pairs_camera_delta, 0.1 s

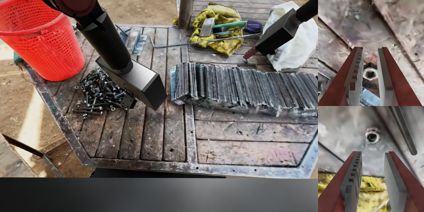R 349 -201 590, -32 31 90, -60 67 -44, 17. L -31 -12 427, 22 39 89, -76 -51 41, 11. Base. Head 0 57. Camera 417, 1 -55 -84

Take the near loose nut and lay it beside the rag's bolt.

R: position x=+0 y=+0 z=+0 rotation rx=+0.1 ry=+0.0 rz=+0.0 grip=+1 | L: position x=+63 y=-11 z=-6 rotation rx=+7.2 ry=+16.3 rz=+10.9 grip=-4 | base forward=+0 left=+0 turn_left=+0.0 | head pan=+0.0 tilt=-0.2
